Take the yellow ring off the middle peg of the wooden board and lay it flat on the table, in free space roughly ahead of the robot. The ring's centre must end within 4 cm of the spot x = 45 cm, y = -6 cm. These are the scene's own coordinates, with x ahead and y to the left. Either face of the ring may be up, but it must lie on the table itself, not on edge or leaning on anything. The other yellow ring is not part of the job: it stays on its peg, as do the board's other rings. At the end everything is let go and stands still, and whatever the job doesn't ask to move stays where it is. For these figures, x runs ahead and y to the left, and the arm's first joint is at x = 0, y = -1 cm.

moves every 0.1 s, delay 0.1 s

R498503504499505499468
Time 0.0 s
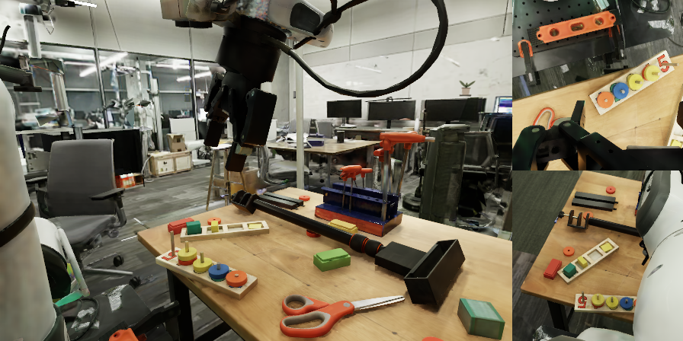C513 R487517345467594509457476587082e412425273

R496506508498509498468
R490513518496516496471
R486519526495522494480
R482525531494524493488
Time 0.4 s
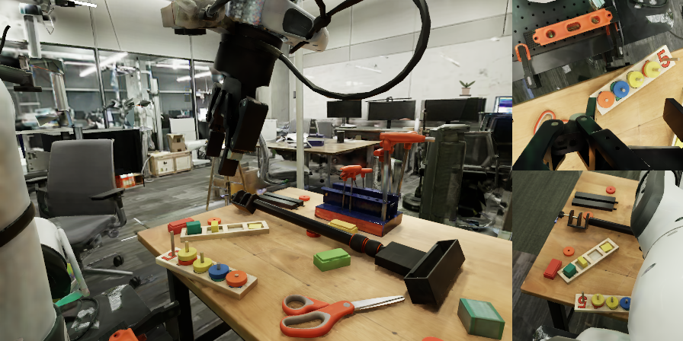C513 R486519348468594510464479591058e411425274

R480529531495524493500
R483525525496520494500
R483527524497520494500
R484529526497521494500
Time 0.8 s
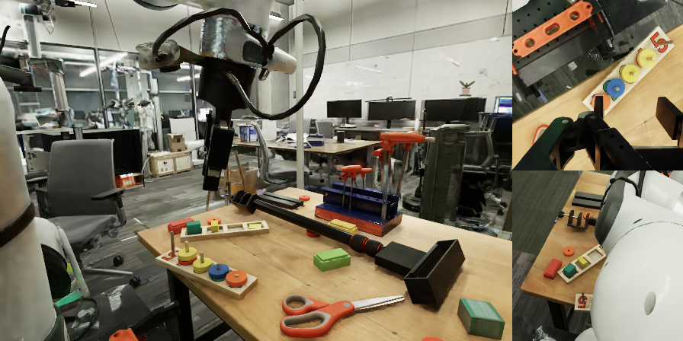C513 R481527357476597509483486598050e409425276

R486526523497518495500
R486531522496520495500
R488535522495522495500
R491529517496518496500
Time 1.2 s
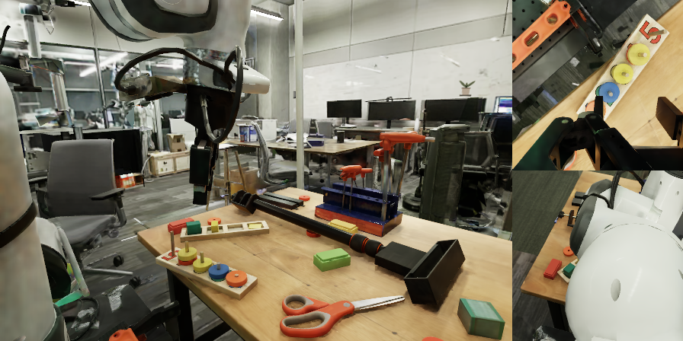C513 R477535363483598510501490600050e409424278

R491530515496519496500
R493529513496519497500
R494525511497517497500e505493524
R495524509496517497500e504494524
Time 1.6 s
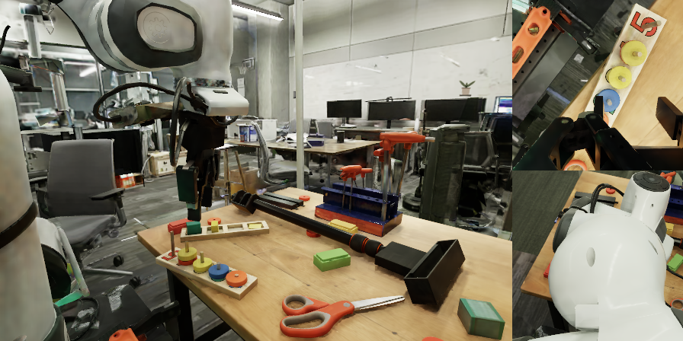C513 R475543367489599508517494598050e411422283

R498521507496518497500
R500519505497517496500
R501515504498513497500
R501513503498513497500
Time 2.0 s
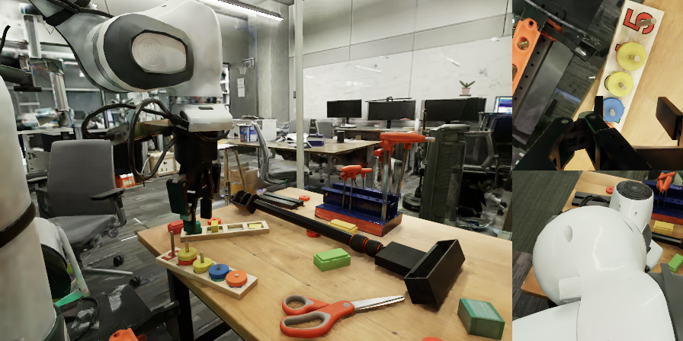C513 R473550369493600505533497594050e412420289

R501511502498514497500
R501511502497515497500
R501511501497514497500
R501510501497515497500
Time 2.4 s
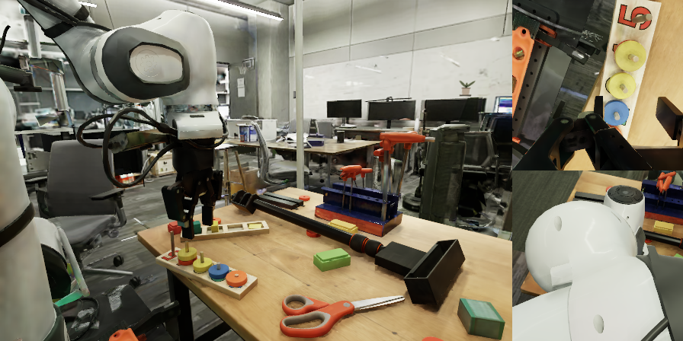C513 R473553369497600503544499590050e413420293

R502510502497516497500
R502507502498512497500e494501514
R502504503499508498500e495501511
R502501504500505499500
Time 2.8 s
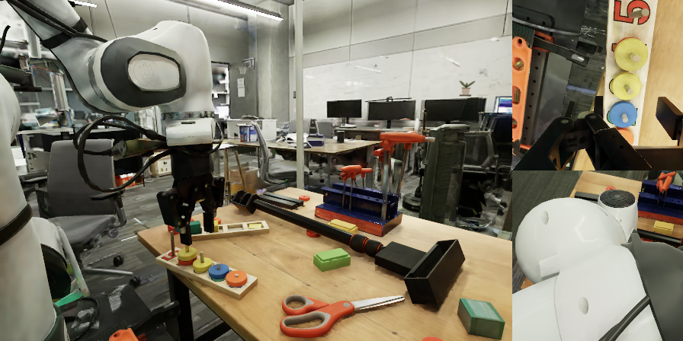C513 R473556368499600500555500584050e412420296

R502499505501503500500
R502498505
R501498505
R501499505
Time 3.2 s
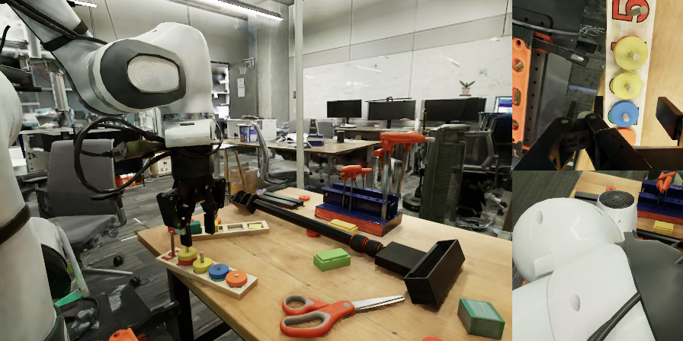C513 R473556369500600500557500582050e412420297

R500499503
hold
hold
hold
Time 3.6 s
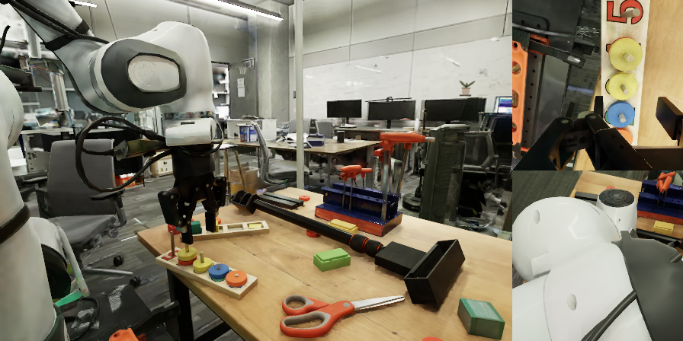C513 R474556370500600501558500582050e412420298

hold
R500509500
R500517501
R500524500
R499527499
R499526497
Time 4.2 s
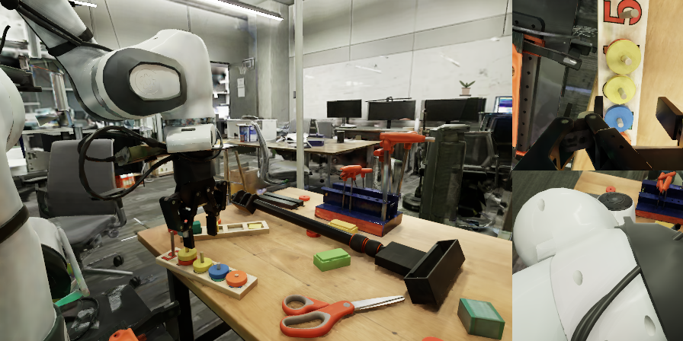C513 R474559371501600501558499582050e415419301

R499520497
R499516497
R500514496
R500512496
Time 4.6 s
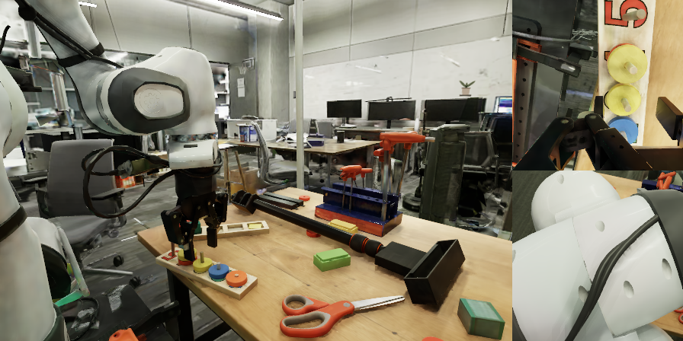C513 R474565371499600501558499581050e422417306

R500512496
R501510496
R501510495
R502510495e507500510
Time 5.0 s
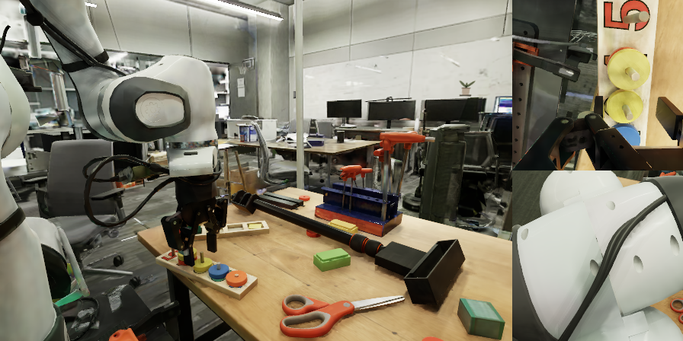C513 R473567371499600502559499581050e426416309

R502508495e504500508
R501505495
R501502497
R501501497
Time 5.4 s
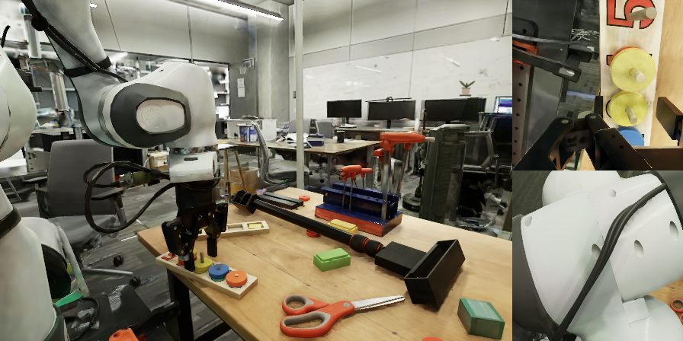C513 R473569370499600501558500581050e427416311

R501501498
R501500498
R501501497
R501501497
R501501497
R501501497
R501500497
hold
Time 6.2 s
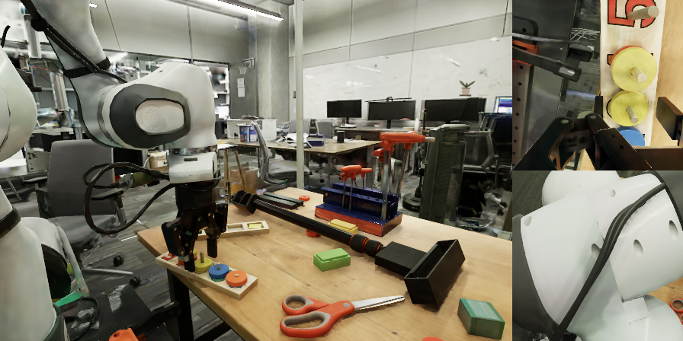C513 R473569370499600501558500581050e427416312

hold
hold
hold
hold
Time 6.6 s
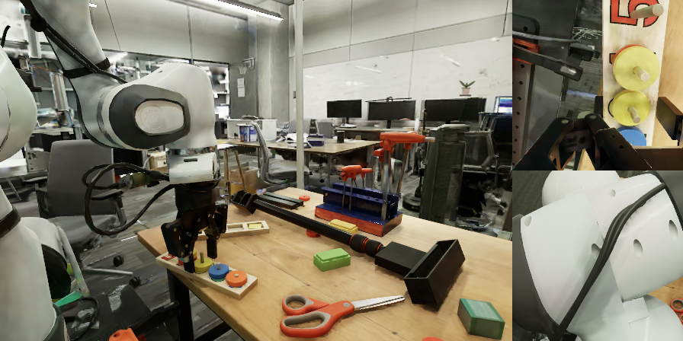C513 R473570370499600501558500582050e427416312

R501499500500500499460
R501499500500500499460
R501499500499500499460
R500499500499500500461
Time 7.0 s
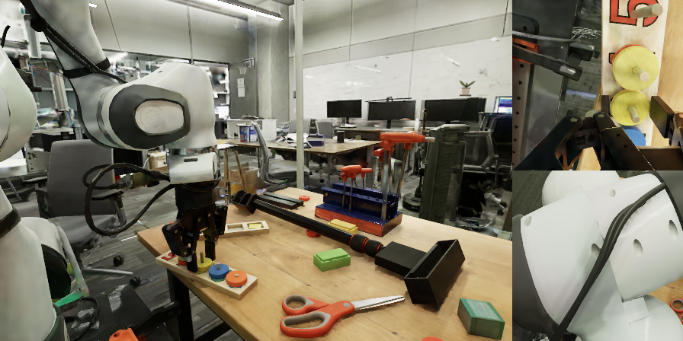C513 R474569370500600501558500582037e427416312

R500499500499500500465
R500499500499501500465
R498491498500501500465
R496484497
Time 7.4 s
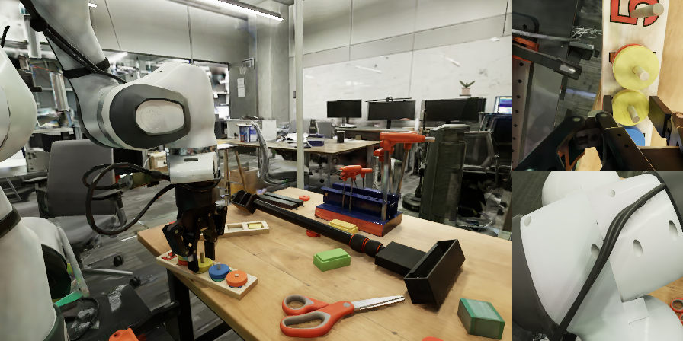C513 R474569370500600500557500582035e426417311

R496471497
R496461498
R497458499
R496458501e444520460
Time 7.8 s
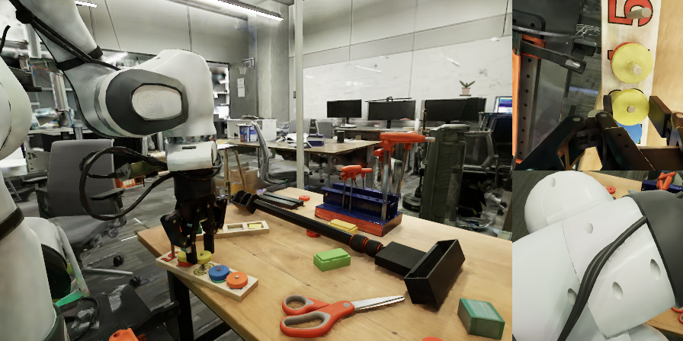C513 R474564369500600499558501581035e418418306

R495464502e455518469
R494471503
R503480503502501502490
R512487502502503503490
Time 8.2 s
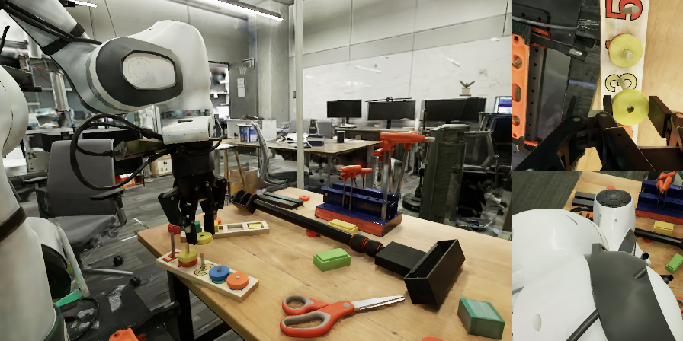C513 R475554368503600498559499581035e406423298

R525491501502505504490
R536494499501506505490
R541495500501506505490
R543498501501507506490
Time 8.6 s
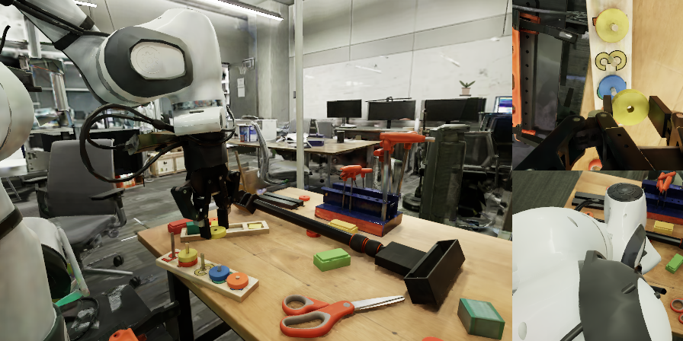C513 R483551366505600499563498577035e405423300

R544501503502507506490
R546502505502506505490
R547504506503506505490
R548506506503506505490
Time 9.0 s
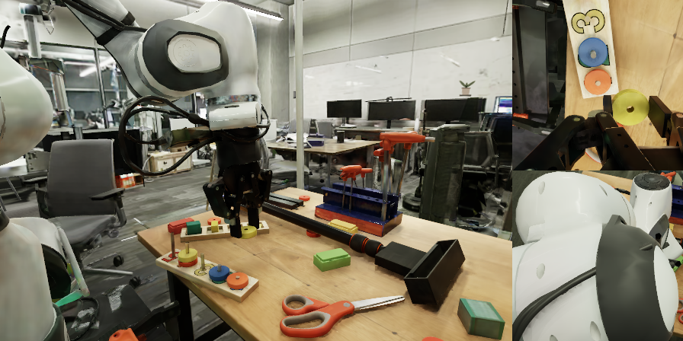C513 R495550363504600498569499573035e411421307

R548507506503507505490
R549510506503507504490
R549512507503508504490
R547513508504508504490
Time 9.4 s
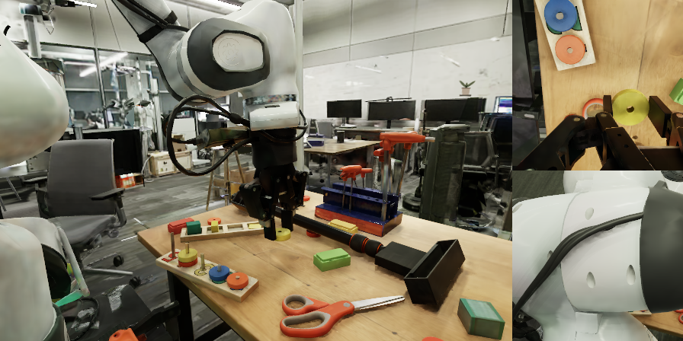C513 R509551361504600497573499568035e424418313

R546517509504509504490
R546521509504510504490
R538521510504509504490
R534527512504510504490
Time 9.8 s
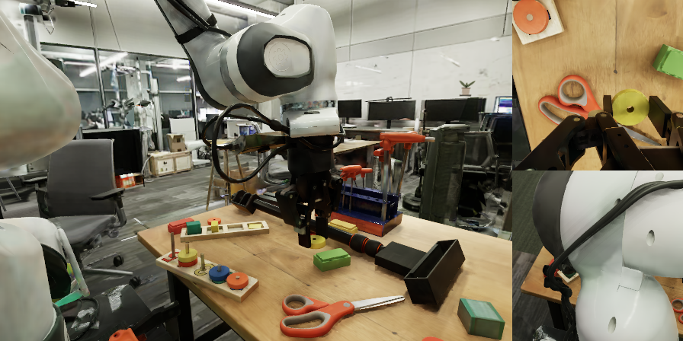C513 R525554358503600496579500561035e442416314

R529530513504510503490
R522527514504509503490
R515528514505508503490
R510527512505507503490
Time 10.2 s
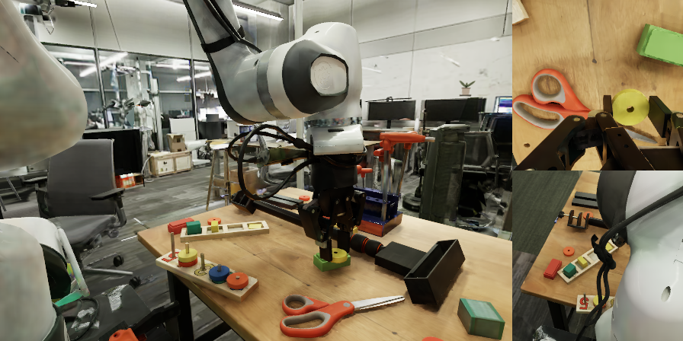C513 R532559357503600496583500556035e457417311

R507526510504506503490
R505522508503505502490
R504520508503503502490
R503518509503502502490
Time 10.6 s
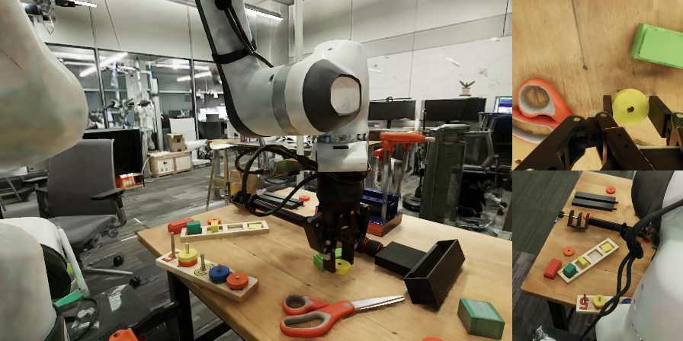C513 R535566358502600498586500551035e467419309

R502517509503502502490
R501516509502502502490
R501514508502502501490
R501514508
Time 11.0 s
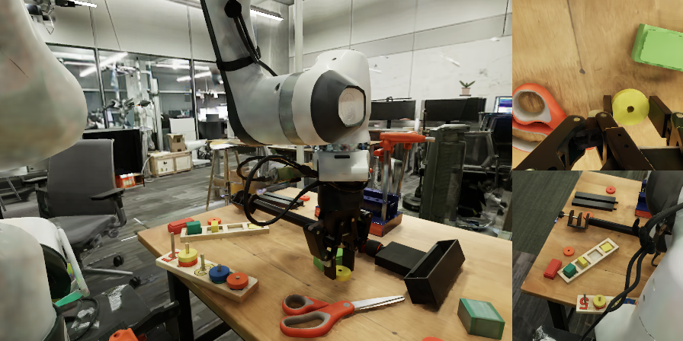C513 R535569359501600498586500551035e471421308

R501515507
R501513507
R501511507
R501509507
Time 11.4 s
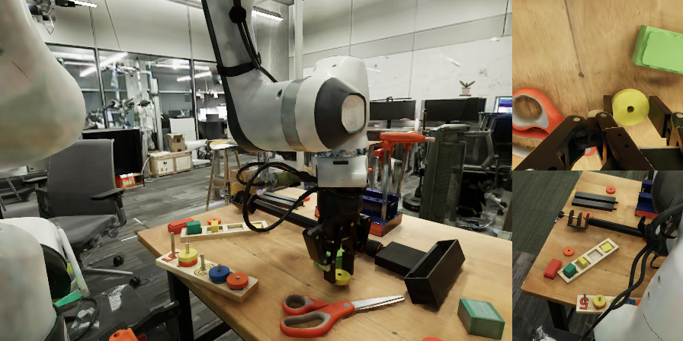C513 R535571359501600498586500550035e473422308

R501507507
R501506506
R501505504
R501503502
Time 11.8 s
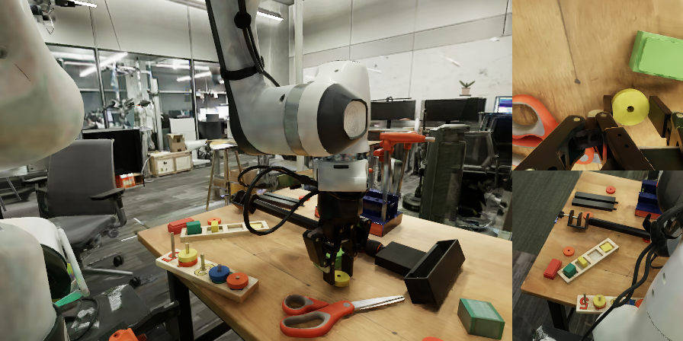C513 R535572360501600500587500549035e475422308

hold
hold
hold
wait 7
R499500499500500501515
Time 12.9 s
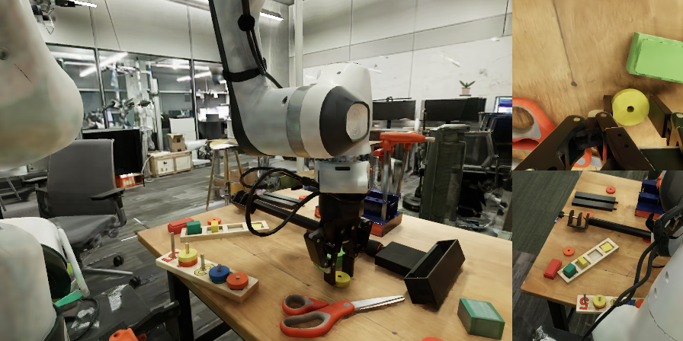C513 R536573361500600500587500549035e476423308

R499500499500500501515
R499500499500500501515
R499499499500500500510
R500493499
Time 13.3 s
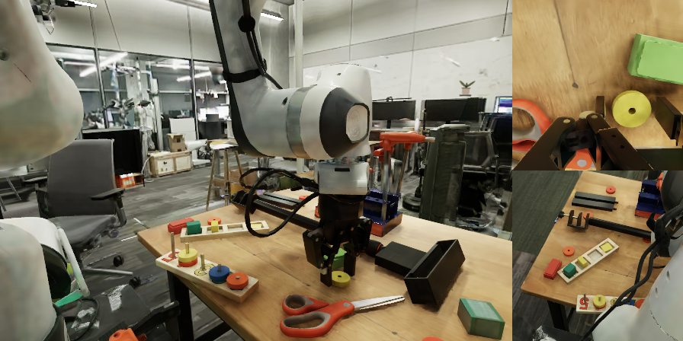C513 R535573361500600500587500549049e477423308

R501488499
R501475499
R501462499
R500450497499498499532
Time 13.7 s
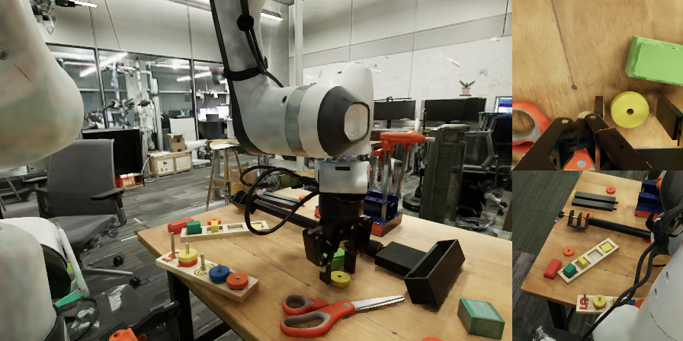C513 R535571362499600502588500548050e475422308

R498443493497498499532
R497448491496498499529
R496455491496498499521
R496470492496498499513
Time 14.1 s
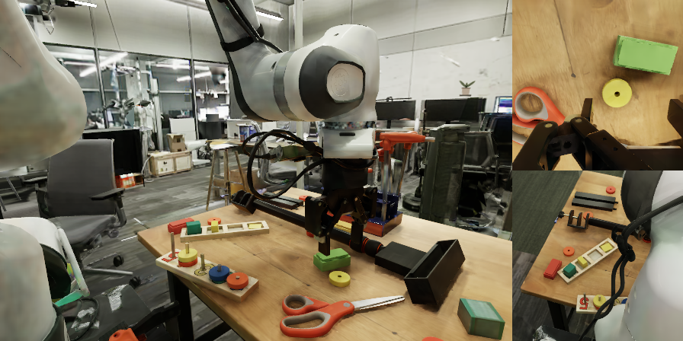C513 R536559362500600503588499548072e463418310

R495482493497498500505
R494490495
R494494496
R494495496
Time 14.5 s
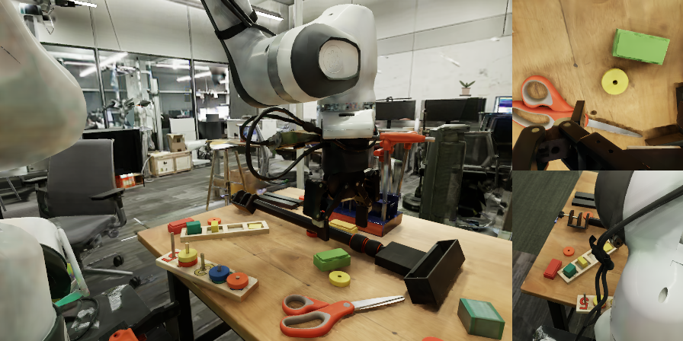C513 R537554361501600501587498549082e456417312

R494495496
R496495497
R497496497
R499497498
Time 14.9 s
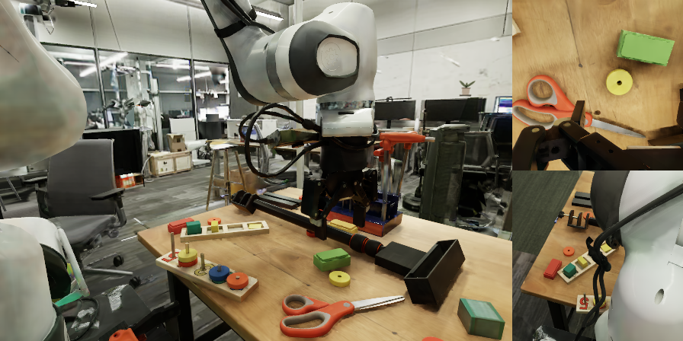C513 R535553361500600500587500550082e455417312

R499499498
hold
hold
hold
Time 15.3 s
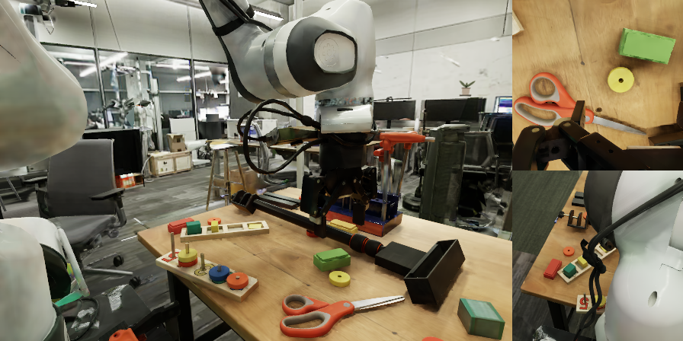C513 R535552360500600500587500550082e453416312

hold
hold
hold
hold
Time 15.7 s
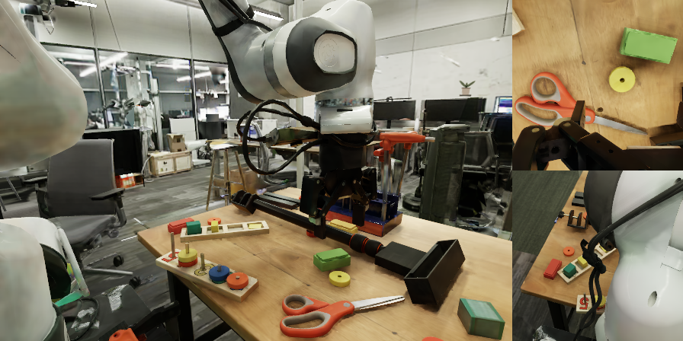C513 R535552360500600499587500550082e453416312

hold
hold
hold
hold
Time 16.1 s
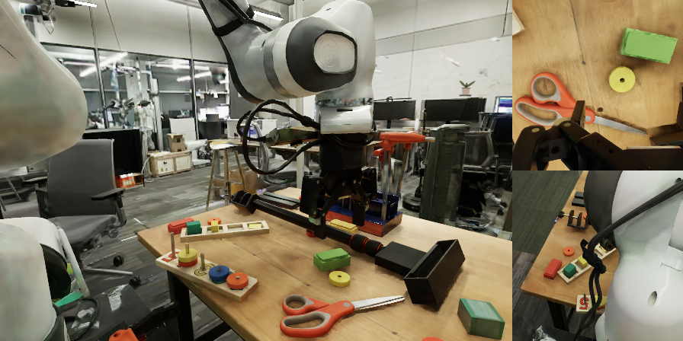C513 R535552360500600499587500550082e453416312

hold
hold
hold
hold
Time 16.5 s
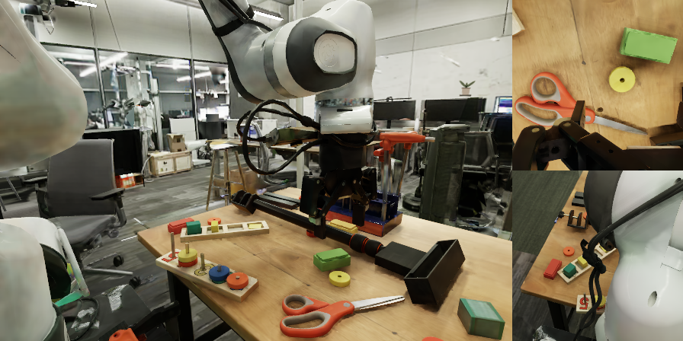C513 R535552360500600499587500550082e453416312

done
